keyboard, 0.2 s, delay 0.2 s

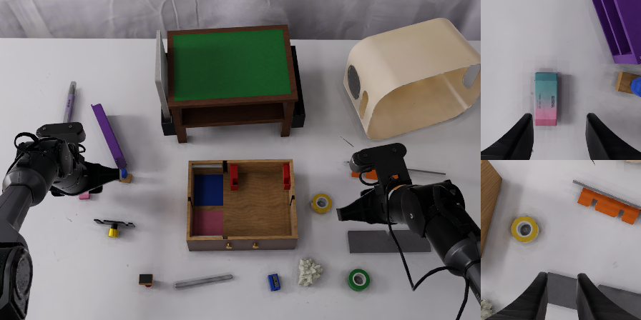R 225 835 341, -10 91 40, 97 1 23, 22. L -295 922 412, -1 97 24, 100 -1 7, 39. Camera 972, 0 89 45, 100 0 0

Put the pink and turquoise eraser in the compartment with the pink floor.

L> a1 f1 s1
